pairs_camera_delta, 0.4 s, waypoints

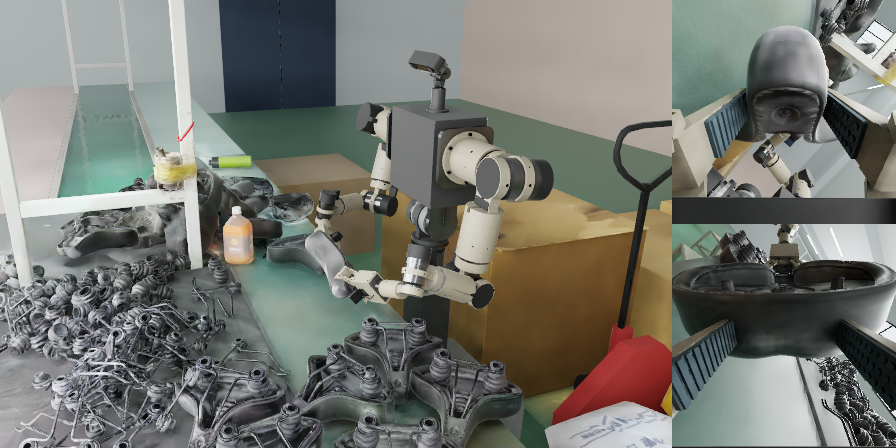R -16 103 1920, 9 37 -92, -64 -69 -34, 76. L 27 167 1715, -48 3 88, -64 -70 -33, 56. Camera 884, 0 -94 -34

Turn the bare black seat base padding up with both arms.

R: position x=+4 y=-15 z=-3 rotation rx=-5.5 ry=-6.2 rz=+9.7 grip=-1 | L: position x=+0 y=-15 z=-3 rotation rx=-0.2 ry=+0.9 rz=+12.8 grip=-7
